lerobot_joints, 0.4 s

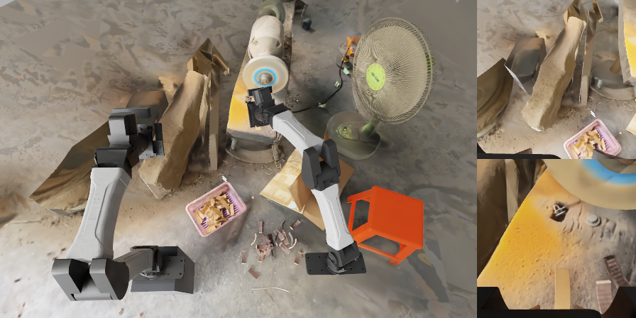R joints 24 142 125 -31 9 9, 564 -73 525, 66 13 -74, 20 -98 0, 42. L joints 0 71 71 -42 -1 -1, 332 306 700, 74 1 -68, 1 -100 0, 73. Camera -102 47 1402, 49 -3 -87, -3 -100 2
{"right_j1.pos": 24.1, "right_j2.pos": 142.2, "right_j3.pos": 125.2, "right_j4.pos": -31.2, "right_j5.pos": 8.7, "right_j6.pos": 9.4, "right_grip.pos": 57, "left_j1.pos": -0.2, "left_j2.pos": 71.3, "left_j3.pos": 70.5, "left_j4.pos": -41.8, "left_j5.pos": -1.1, "left_j6.pos": -0.5, "left_grip.pos": 99}

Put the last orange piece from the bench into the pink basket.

{"right_j1.pos": 23.1, "right_j2.pos": 149.4, "right_j3.pos": 131.9, "right_j4.pos": -30.8, "right_j5.pos": 8.3, "right_j6.pos": 9.0, "right_grip.pos": 56, "left_j1.pos": -0.2, "left_j2.pos": 71.3, "left_j3.pos": 70.5, "left_j4.pos": -41.8, "left_j5.pos": -1.1, "left_j6.pos": -0.5, "left_grip.pos": 99}
